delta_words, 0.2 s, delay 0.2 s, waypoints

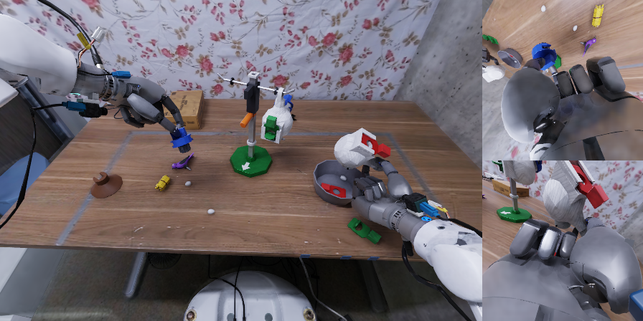R 327 393 360, -2 -31 95, 37 -89 -28, 21, tips -38 -145 234, -38 -176 234, -13 -138 139, 5 -143 129, 24 -148 124. L -150 309 386, 50 82 -29, -14 41 90, 10, tips -51 158 221, -51 176 222, -25 148 130, -6 152 122, 12 163 111. Camera 538, -1 73 69, 100 1 0

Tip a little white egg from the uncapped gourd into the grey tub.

R left 63 up 39 near 16 tipaway 28 ccw 13 tipright 38 close 21i500500500m500500500 L right 0 tipaway 0 close 10t500500500i500500500
